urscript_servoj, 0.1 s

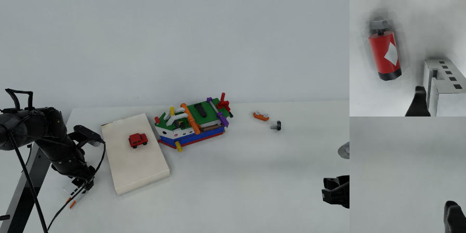R joints 7 51 -28 -3 34 4, 232 -275 173, 61 4 -79, 7 -100 1, 19. L joints 3 105 -62 -2 52 37, 312 297 60, -1 0 -100, -56 -83 0, 57. Camera 37 36 585, 68 1 -73, -1 -100 -3
servoj([0.1216, 0.8880, -0.4870, -0.0554, 0.5869, 0.0614]) # right
rq_move(206) # right
servoj([0.0467, 1.8378, -1.0791, -0.0383, 0.9005, 0.6383]) # left
rq_move(109) # left

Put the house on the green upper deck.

rq_move(209) # right
servoj([0.0462, 1.8336, -1.0622, -0.0418, 0.8755, 0.6392]) # left
rq_move(106) # left
